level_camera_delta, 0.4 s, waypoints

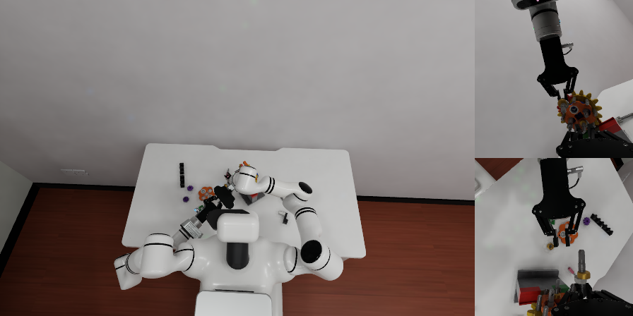R -49 1128 526, -20 91 37, -62 -41 67, 11. L -96 1178 473, 68 -4 73, 62 56 -55, 16. Camera 1373, -1 87 50, 100 2 0

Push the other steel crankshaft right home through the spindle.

R500500500500500500489 L482476494467510464499
